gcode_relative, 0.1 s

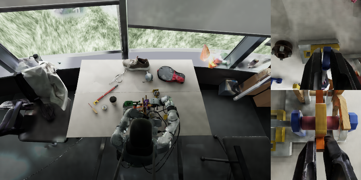R 335 -93 51, -8 63 -77, 99 13 0, 10. L 188 -85 58, 23 15 -96, -12 99 13, 11. Camera -92 37 1154, 46 1 -89, 7 -100 2

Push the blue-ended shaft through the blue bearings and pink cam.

T1 G91 G1 X0.0 Y0.0 Z0.0 A0.0 B0.0 C0.0 S0.0
T2 G91 G1 X0.6 Y-0.2 Z-1.2 A-0.2 B0.1 C0.1 S0.0
